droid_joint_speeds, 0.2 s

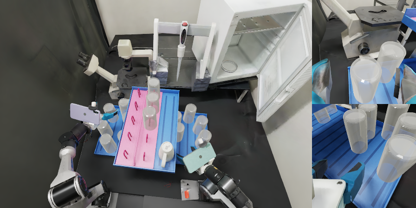R joints 42 8 -13 -10 48 153, 174 -175 74, 71 34 -62, 43 -90 0, 80. L joints 29 73 -42 91 -40 61, 434 254 150, 86 -32 -40, -34 -94 2, 90. Camera -124 -20 993, 56 -1 -83, -4 -100 -1

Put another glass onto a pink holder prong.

[0.00, 0.00, 0.00, 0.00, 0.00, 0.00, 0.31, 0.09, 0.49, -0.08, -0.17, -0.30, 0.57, 0.22]
